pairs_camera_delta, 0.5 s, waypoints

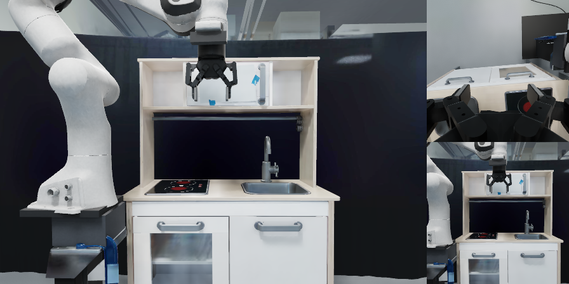R -5 -121 760, 0 100 5, -99 -1 10, 79. Camera 437, 0 -100 -3

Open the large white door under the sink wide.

position x=+50 y=+81 z=+11 rotation rx=+7.0 ry=+17.5 rz=+7.7 grip=-12
